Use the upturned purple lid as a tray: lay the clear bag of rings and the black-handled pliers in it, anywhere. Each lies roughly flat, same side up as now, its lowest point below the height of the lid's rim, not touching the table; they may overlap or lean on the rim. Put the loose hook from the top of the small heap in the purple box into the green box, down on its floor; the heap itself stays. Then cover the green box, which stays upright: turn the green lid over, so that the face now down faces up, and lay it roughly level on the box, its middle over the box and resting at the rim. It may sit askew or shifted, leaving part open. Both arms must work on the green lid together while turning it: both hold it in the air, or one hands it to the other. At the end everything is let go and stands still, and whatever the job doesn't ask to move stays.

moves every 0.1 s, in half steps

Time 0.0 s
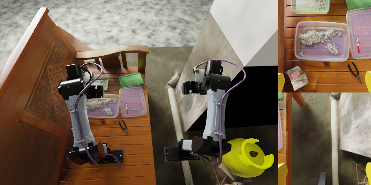C557 R577665363496588546600501507093 L440662355497587548600500506093

L486524489502494501493
L474548478503488502493
L476542478505488503500
L468532479513486506492
L460530484519484507492
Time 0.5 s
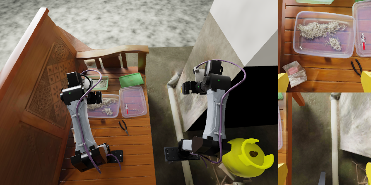C557 R577665363496588546600501507093 L437672350495589546599499512081

L463532483515486507500
L462536485515486507491
L461538487518488509491
L460540484516488508500
L460540484516488508492
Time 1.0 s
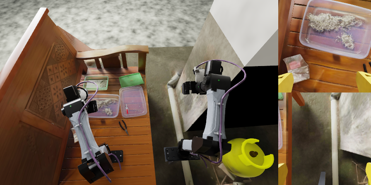C557 R577665363496588546600501507093 L431684344488588546597500524071

L460540488518488509492
L461544487518488509500
L460546484518488509500
L458544485520488510500
L457546486518488509500
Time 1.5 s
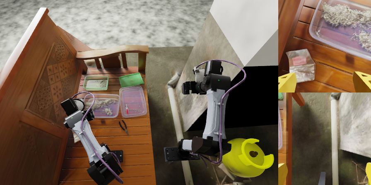C557 R577665363496588546600501507093 L424697337480586547593502537064

L457548486517488511500
L454548487518490512500
L454546487518490512500
L453546489520488513500
L454546494519490515500
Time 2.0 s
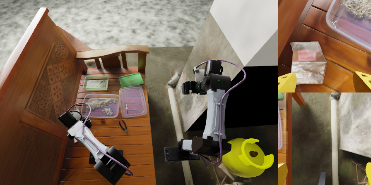C557 R577665363496588546600501507093 L415714330472584546587501550064

L457544496519490515500
L463522505516496515500
L468516513515496514500
L470514517513498513500
L476524511511496509500
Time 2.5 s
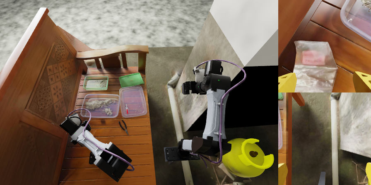C557 R577665363496588546600501507093 L411723328466581548584503555064

L480522509512494508500
L480514509512494508500
L479506510512494508500
L480506509510494507500
L482508505508492505500
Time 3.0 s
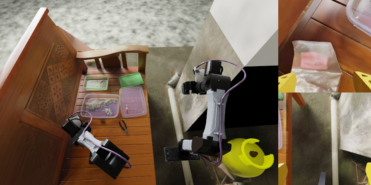C557 R577665363496588546600501507093 L410728329464580549583503556064

L483510504507492504500
L483508504507492504500
L484502502507492504500
L487498501507494504500
L487496501505494503500
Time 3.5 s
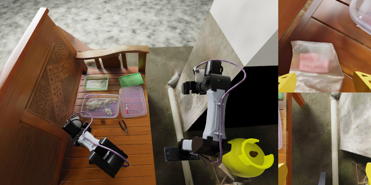C557 R577665363496588546600501507093 L409730329463579549582503558064

L488496500505494503500
L491496499503494502500
L491496499503496502500
L493498500
L496498500
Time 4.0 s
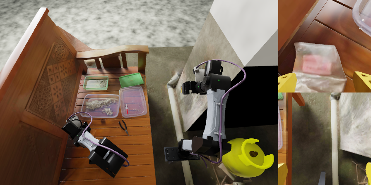C557 R577665363496588546600501507093 L408730329461577550581503559064

hold
hold
hold
L490508493500498500500
L479514489
L482512491
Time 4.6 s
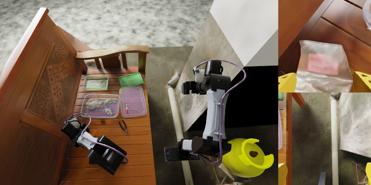C557 R577665363496588546600501507093 L406732327460578548578501562064

L492514502
L493510507503506507500
L493512510502506508500
L496512509503506507500
L496510509501506506500
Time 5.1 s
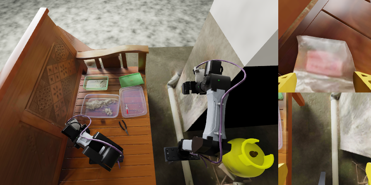C557 R577665363496588546600501507093 L406735327460578548578501563063

L497510508501506506500
L497510508501506506500
L500512507500506504500
L500508507501506503500
L500502507501506503500
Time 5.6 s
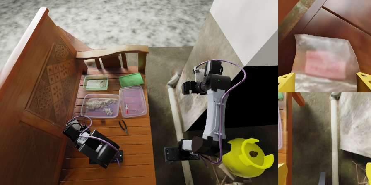C557 R577665363496588546600501507093 L405738327460578549578501563063

L501500506501506503500
L504500505499506502500
L504502505499506502495
L504502505499506502495
L504502505499506502492
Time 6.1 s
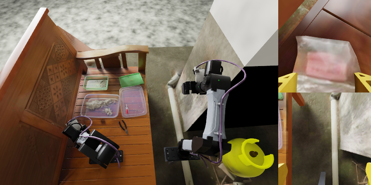C557 R577665363496588546600501507093 L405738327459577549578502562058

L505502503498506499492
L505502503498504499492
L504502500498502499492
L504502500499502497492
L504502500499502497492
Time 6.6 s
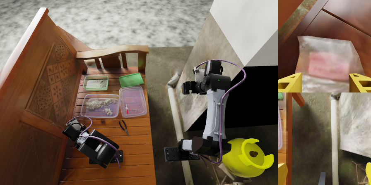C557 R577665363496588546600501507093 L405738327459577549579503561047

L504502500499502497492
L504502500499500497495
L503502499499500497495
L503502499499500497506
hold
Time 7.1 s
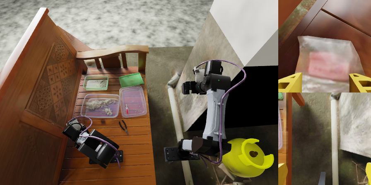C557 R577665363496588546600501507093 L405738327459577549579503561047

hold
hold
L519484496
L538466493
L554452490
L559446486
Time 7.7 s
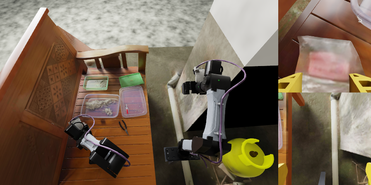C557 R577665363496588546600501507093 L411732328460575553582503557047

L571468482498498496500
L580488483494502494500
L563500483493500496500
L566510483492500495500
L569514482493500496500
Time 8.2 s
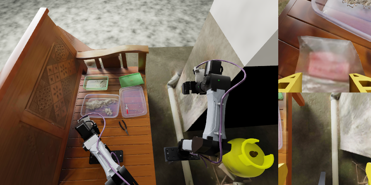C557 R577665363496588546600501507093 L427727329467575557588503547047

L573514483493502496500
L570514481494498498500
L565512480496494500500
L562512481494492501500
L530504483501482503500
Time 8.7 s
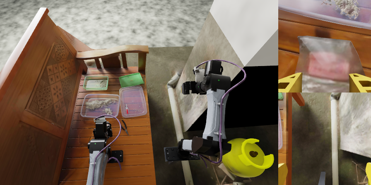C557 R577665363496588546600501507093 L450729328484579560597501525047

L523496491506478506500
L525490497508476505500
L542486505510486507500
L545476515517484504500
L549464527524482499500
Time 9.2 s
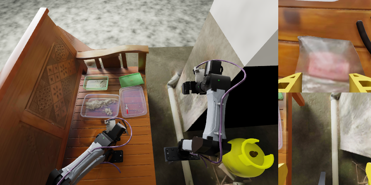C557 R577665363496588546600501507093 L462733324484583553598508516047

L548462533528482494500
L559462545528488490500
L572462554529494485500
L582462558528500487500
L589464569526508486500
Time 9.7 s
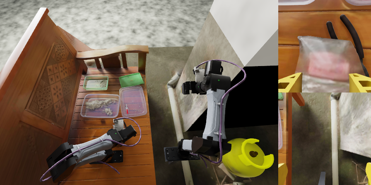C557 R577665363496588546600501507093 L473733326485583554599510512047

L587464582527510484500
L589464591524516485500
L573464578523514486500
L563464586520518487500
L556466598519520489500
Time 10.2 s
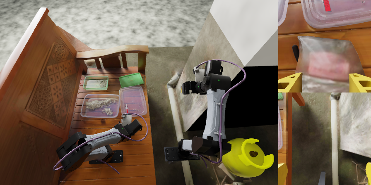C557 R577665363496588546600501507093 L484733336493582557600507502047

L554468611516522489500
L553466596518520490500
L548462600519522489500
L538464608518522490500
L529464621517522492500
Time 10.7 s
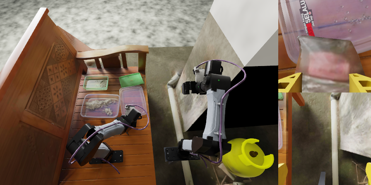C557 R577665363496588546600501507093 L488733350500583556599506491047

L528462604520520491500
L530460605520522491500
L528462608520522491500
L524464622519522493500
L521462604519518493500
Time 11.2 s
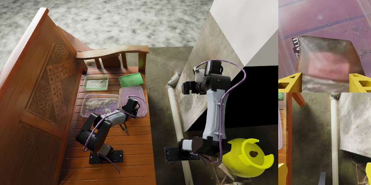C557 R577665363496588546600501507093 L490733365508583556598504480047

L521460604519518493500
L521462608519520493500
L516466622518520495500
L512466603518516495500
L511474593518516495500
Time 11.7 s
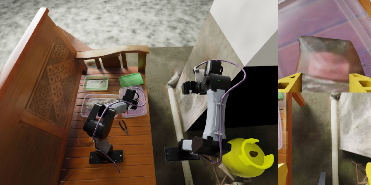C557 R577665363496588546600501507093 L492732380516582555595502469047

L511480583518514495500
L509486582517512496500
L507484578518510497500
L507478571519508496500
L504480560519504496500
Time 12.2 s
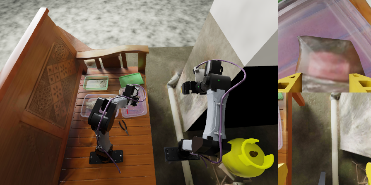C557 R577665363496588546600501507093 L494735388521582553592501461047

L501484550519500496500
L501488543518500495500
L499490542518498495500
L497492538517498496500
L494498534516496498500
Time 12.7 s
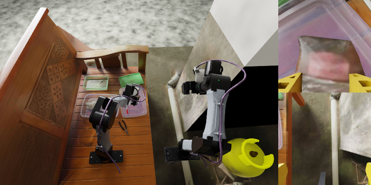C557 R577665363496588546600501507093 L495736390523581554592501460047

L495496530514496497500
L493496526511496498500
L492494523510496499517
L490494522510496499517
L490494522510496499510
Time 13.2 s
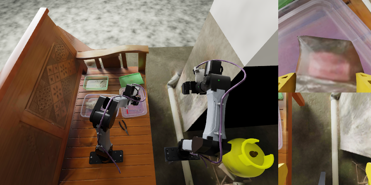C557 R577665363496588546600501507093 L495737391523580556592502460063

L491494521510496499500
L493492519508496498500
L493494515507496500500
L496496509
L497498505
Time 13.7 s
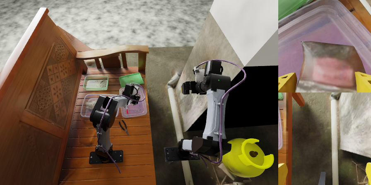C557 R577665363496588546600501507093 L494736394523577559592502461063

hold
hold
hold
hold
hold
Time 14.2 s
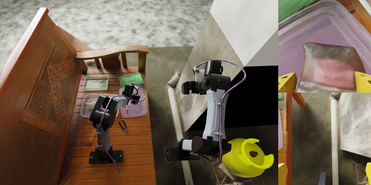C557 R577665363496588546600501507093 L494736394523577559592502461063

hold
hold
L497462486496496500500
L492424476491492499500
L483424449481480497495
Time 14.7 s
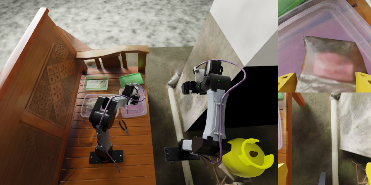C557 R577665363496588546600501507093 L493734391521580557593502463062

L478426434477468495495
L475448420471460493492
L470472407466456494492
L470484395460456496492
L468488387458454495492
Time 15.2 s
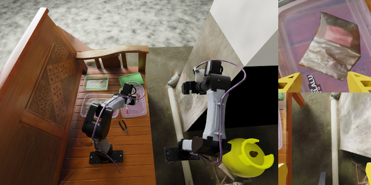C557 R577665363496588546600501507093 L487726380511587548599495485049

L464492382457454496492
L463494376456454498492
L463496374456454498492
L463494374456454498492
L461494372456452498492
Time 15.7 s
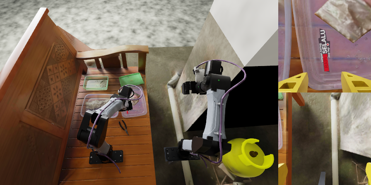C557 R577665363496588546600501507093 L481726364503595530599492514034

L464492372454452497492
L464492375454454497492
L470492381457460496494
L474494393462466497500
L478504409469472497500
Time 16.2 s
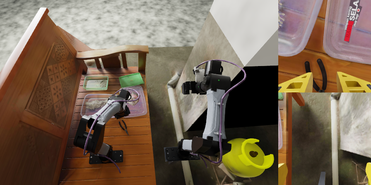C557 R577665363496588546600501507093 L476726350499599513593496536024

L483512427473478497500
L488516437478484498500
L492514450483486496500
L494512453485488497500
L494510461486490496500
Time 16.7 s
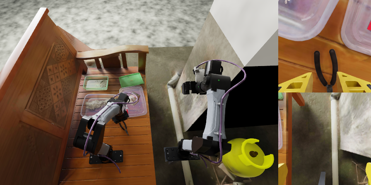C557 R577665363496588546600501507093 L474730343498600505590499543024

L497506467489490495500
L498508470491490496500
L498508473491492496500
L501504477491492496500
L501498479493494496500
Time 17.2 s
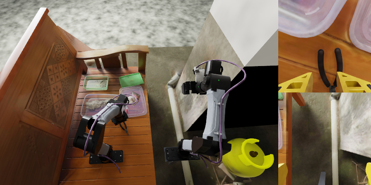C557 R577665363496588546600501507093 L473732342499600504589499545024

L501498479492494497500
L501498479492494497500
L501498479492494497500
L500498478492496497500
L499498480492498497500
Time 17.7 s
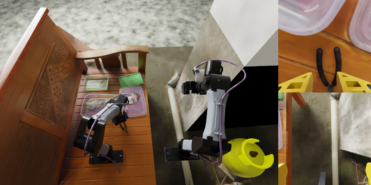C557 R577665363496588546600501507093 L474732341500600502588499547024

L497496482493498500500
L496494488
L498494492
L499494497
L502496501
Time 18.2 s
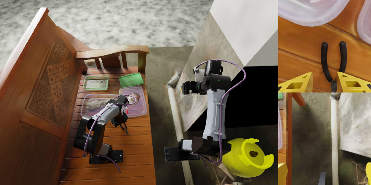C557 R577665363496588546600501507093 L473732339500600499588500548024

hold
L502498504
L502498504
L502498504
L502498504
L501498503
L501498503
L501498503
L501512503
L499524502
L499532502
L500540500
L501540503
L501538503
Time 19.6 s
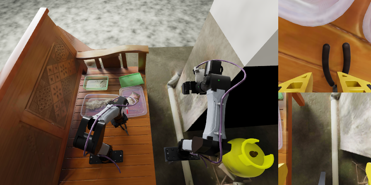C557 R577665363496588546600501507093 L473735338500600500588500548024

L501538506
L500538504
L501538503
L501532503
L501526503
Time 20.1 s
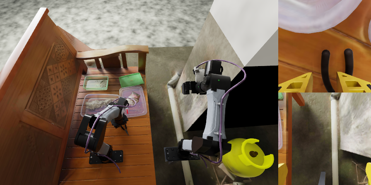C557 R577665363496588546600501507093 L473738339500600500588500548024

L501522503
L500520500
L498520499500500500495
L498518499500500500495
L500510500500500500492
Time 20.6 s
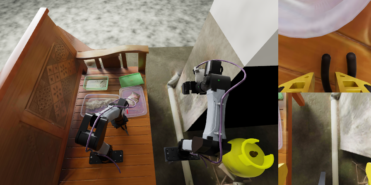C557 R577665363496588546600501507093 L473740339500600500588500548018

L501504503500500500492
L500504500500500500493
L499504497500500500494
L499504497499500502495
L499504497499500502495
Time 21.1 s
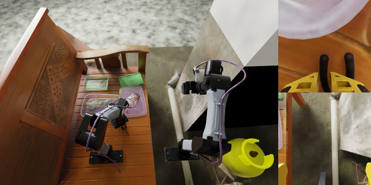C557 R577665363496588546600501507093 L473740339501600500588499548009

L499504497498500499495
L497504498498498499495
L498504499500498500506
L499504497
L499504497
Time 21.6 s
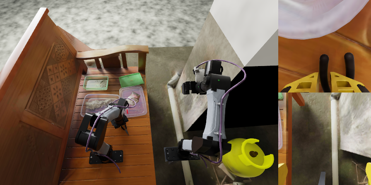C557 R577665363496588546600501507093 L473740339501600500587499548009

L499504497
L499504497
L499504497
L499504497
L499504497
L499504497
L499504497
L499504497
L499504497
L498504496
L499486494
L498466492
L509450494500494500500
L516436494500488500500
L539438506501474498500
L556446517503462499500
L549460541501454498500
